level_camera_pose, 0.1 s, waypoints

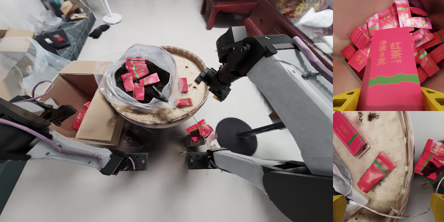R 190 358 268, 0 95 32, 77 20 -61, 84. L -593 554 221, -35 87 35, 68 -1 73, 52. Camera 990, 1 91 41, 100 -1 0
R548590317500595532577520439084 L352639305465587535568499573052

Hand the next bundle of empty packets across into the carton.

R547590317500595532577520440084 L349652306462586533566500575048
